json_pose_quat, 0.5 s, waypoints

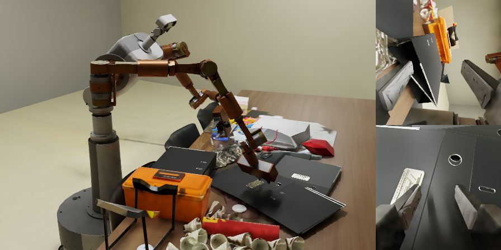R 878 -137 80, 24 60 -77, 93 -37 0, 36. L 593 128 174, -7 -97 -21, -26 -19 95, 50. Base. Camera 1023 -1719 902, -28 90 -34, 95 30 0
{"right": {"position": [0.878, -0.137, 0.080], "rotation": [0.193, -0.779, -0.526, -0.283], "gripper": 0.036}, "left": {"position": [0.593, 0.128, 0.174], "rotation": [0.625, 0.769, -0.125, 0.053], "gripper": 0.050}, "base": [0.000, 0.000, 0.000]}

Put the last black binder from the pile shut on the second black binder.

{"right": {"position": [0.883, -0.135, 0.081], "rotation": [0.193, -0.777, -0.526, -0.288]}, "left": {"position": [0.639, 0.149, 0.211], "rotation": [0.695, 0.693, -0.150, 0.123]}}
